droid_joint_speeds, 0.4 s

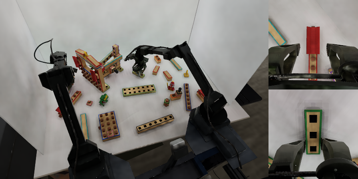R joints 11 57 -33 0 65 -20, 539 -165 19, 0 0 -100, 52 -85 -1, 31. L joints 0 41 -20 19 89 41, 453 366 147, -33 33 -89, 70 72 1, 56. Camera -220 190 828, 60 -24 -76, -38 -92 -1

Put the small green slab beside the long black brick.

[0.13, -0.36, 0.27, -0.02, 0.19, 0.87, 1.00, 0.00, 0.00, 0.00, 0.00, 0.00, 0.00, 0.18]
